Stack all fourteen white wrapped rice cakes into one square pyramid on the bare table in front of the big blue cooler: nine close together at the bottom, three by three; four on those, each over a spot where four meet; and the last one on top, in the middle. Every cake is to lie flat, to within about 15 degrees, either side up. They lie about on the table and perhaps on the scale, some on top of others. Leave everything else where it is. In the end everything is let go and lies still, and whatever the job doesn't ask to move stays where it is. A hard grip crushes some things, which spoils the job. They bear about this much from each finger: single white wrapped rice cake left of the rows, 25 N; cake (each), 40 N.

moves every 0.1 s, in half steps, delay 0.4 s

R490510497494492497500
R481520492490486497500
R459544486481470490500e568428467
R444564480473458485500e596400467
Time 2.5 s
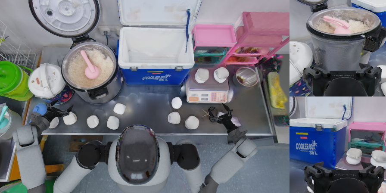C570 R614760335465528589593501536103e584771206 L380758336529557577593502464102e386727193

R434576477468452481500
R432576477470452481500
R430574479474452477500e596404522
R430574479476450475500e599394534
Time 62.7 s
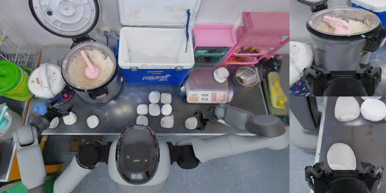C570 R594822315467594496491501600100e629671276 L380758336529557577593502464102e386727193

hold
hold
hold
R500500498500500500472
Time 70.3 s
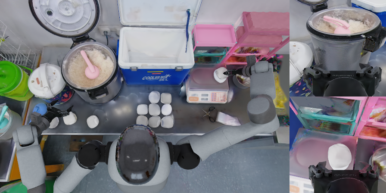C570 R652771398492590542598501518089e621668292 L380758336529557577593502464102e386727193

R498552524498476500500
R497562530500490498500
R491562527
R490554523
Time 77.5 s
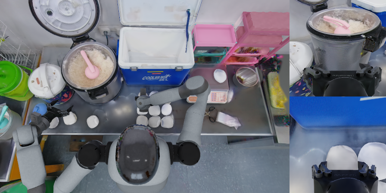C570 R499827367499590543600501501085e577708341 L380758336529557577593502464102e386727193

R627444521512480497500
R637460518510478499500
R649468521508484499500
R647468521506486501500e636470373
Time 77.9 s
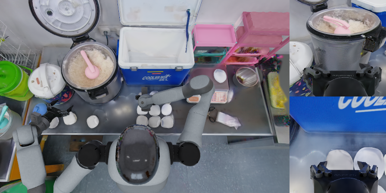C570 R504818369497589545600500506084e584702338 L380758336529557577593502464102e386727193

R644468525504488500500e623484360
R646470527504492502500
R646468531504494502500
R650468531500496502500
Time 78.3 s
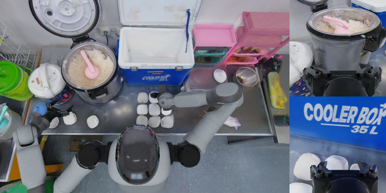C570 R534808374488585551597498524084e612691316 L380758336529557577593502464102e386727193

R647466535
R649464539500502500500
R647464537498500500500
R649464537496502500500
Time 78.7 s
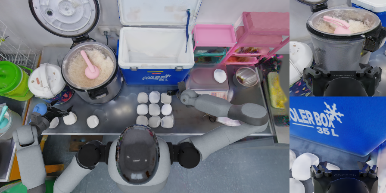C570 R558803378483585551595499532084e629690293 L380758336529557577593502464102e386727193

R649462537494506499500e500482480
R649462539494508499500e492462503
R653460540492510495500
R651462535492512495500
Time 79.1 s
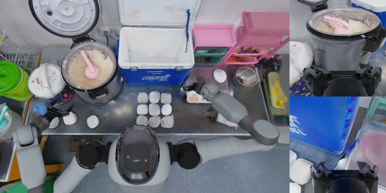C570 R590796385481586547593501536084e636691275 L380758336529557577593502464102e386727193

R649460535490512495500
R651462533488514495500e462444573
R637464532489516493500e456448580
R626468527487516489500
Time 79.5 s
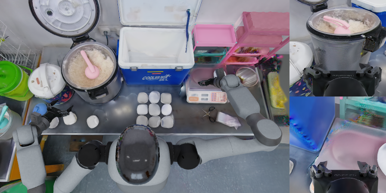C570 R614790390483589543595503532084e634687276 L380758336529557577593502464102e386727193

R587482519491514493500
R557490514494510495500
R526498505496504498500e481488528
R510498503e486486517
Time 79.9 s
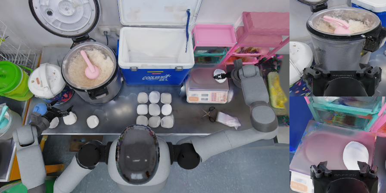C570 R641782397489592537597503523084e628678288 L380758336529557577593502464102e386727193

R504500498
hold
hold
hold
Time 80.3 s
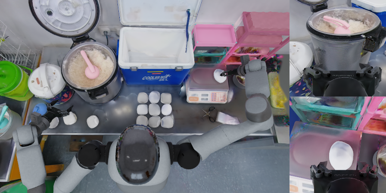C570 R650781399493594534598501518084e624677296 L380758336529557577593502464102e386727193

hold
R497522506500508500518
R495542512500516500518
R489566513500512502513
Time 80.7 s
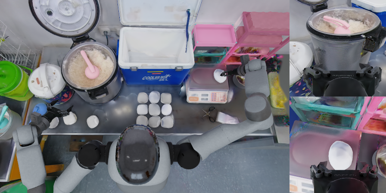C570 R651781399494594534598500518084e624676296 L380758336529557577593502464102e386727193

R490574517500506502500e479520548
R496568518e472518557
R505558515496500496500
R505542511
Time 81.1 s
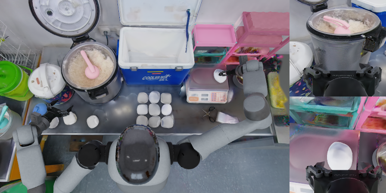C570 R650786401496594535599500511099e623678298 L380758336529557577593502464102e386727193

R501530506
R499512506e486502519
R498504504e489496513
hold
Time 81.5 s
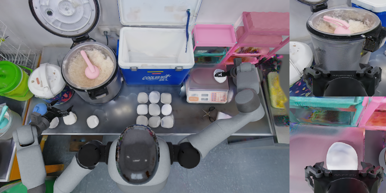C570 R649798405496594535600501509101e620683307 L380758336529557577593502464102e386727193

hold
hold
R502500500500500500478
R502500500500500500478
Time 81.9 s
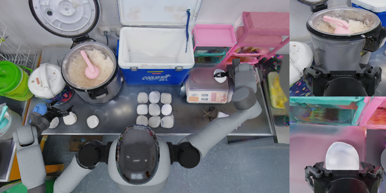C570 R649801405496594535600501509101e618684309 L380758336529557577593502464102e386727193

R500500500500500500483
R498502498498500500491e484490515
R498480498498500500492e483476510
R500460498498498498492
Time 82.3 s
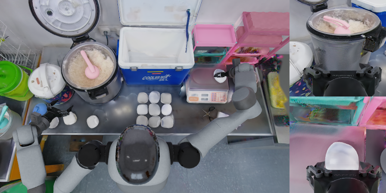C570 R649800406496594535600501509088e618684310 L380758336529557577593502464102e386727193

R461440484502486500490
R415434465502470500490
R378454449502460502490
R367476442502456504490e487428454
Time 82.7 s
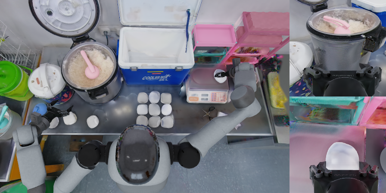C570 R649798405496594533600501509086e616681310 L380758336529557577593502464102e386727193

R362492436500456504490e486442464
R364496434498454502504
R362498436500454504500
R364502436500454504490
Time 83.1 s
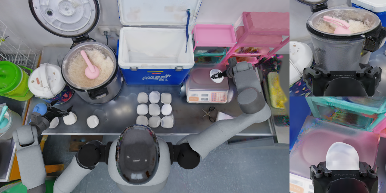C570 R629788396488594533594499535085e616667301 L380758336529557577593502464102e386727193

R366508436498454502490e500484480
R366510438498454502504e501492488
R361512442500456504500
R366516438500454502490
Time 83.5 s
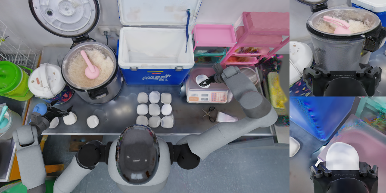C570 R606788385479594528579499562085e614659296 L380758336529557577593502464102e386727193

R366520436498454502490
R368526436496454502504e485508533
R368532436496454502500e486518543
R368536438498456504490
